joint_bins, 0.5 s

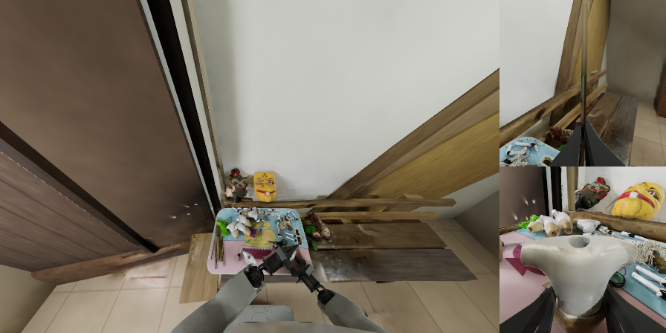R joints 12 -34 41 69 -26 48 10, 354 -160 54, 78 63 -4, 63 -78 -1, 44. L joints -5 25 -51 -97 14 -21 11, 353 -143 265, 48 -87 9, -88 -48 1, 4. Torso joints -76. Base. Camera 156 60 957, 72 0 -70, 0 -100 0

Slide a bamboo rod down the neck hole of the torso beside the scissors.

128 128 128 128 128 128 128 105 130 125 127 135 128 124 129 0 128 128 128 128
